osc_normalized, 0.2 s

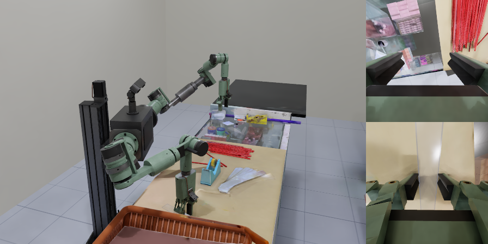R 399 -514 13, 0 0 -100, -55 -84 0, 37. L 541 379 195, 1 -1 -100, -42 -91 0, 75. Base. Head 0 41. Camera 527 -1634 835, -12 93 -34, 99 12 0

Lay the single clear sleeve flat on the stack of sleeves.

[-0.014, -0.012, 0.041, -0.004, 0.007, -0.001, 0.16, 0.000, 0.000, 0.000, 0.000, 0.000, 0.000, -1.00, 0.000, 0.000, 0.000, 0.000, 0.000]
